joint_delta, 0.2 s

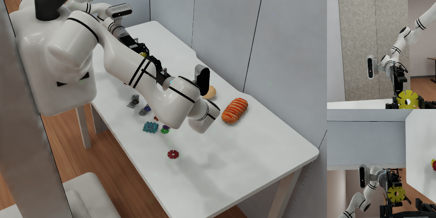R joints 37 79 20 60 8 71 -49, 279 -26 258, 0 100 -7, -1 -7 -100, 49. L joints -24 -92 122 54 30 80 -60, 282 32 258, -1 -100 -7, -100 1 0, 40. Camera -185 -890 909, 39 65 -65, 86 -52 0

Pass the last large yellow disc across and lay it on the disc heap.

R518370470615469410533500 L503610513585537446430489
